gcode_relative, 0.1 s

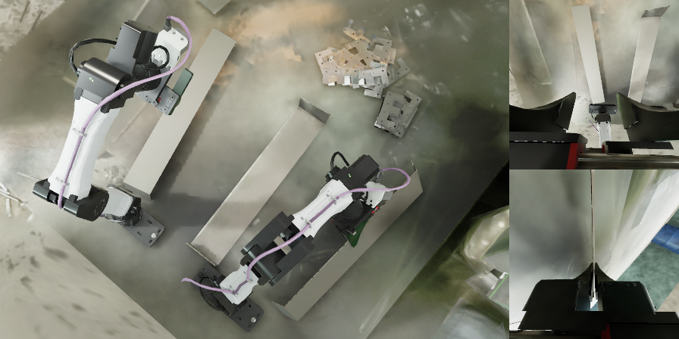R 315 -332 77, -9 -66 -75, -9 -75 66, 2. L 274 220 325, 50 2 -87, 1 -100 -2, 87. Camera 98 -190 1333, 16 13 -98, 63 -78 0

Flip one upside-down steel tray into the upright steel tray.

T1 G91 G1 X11.0 Y8.0 Z11.9 A1.6 B-0.5 C0.1 S0.0
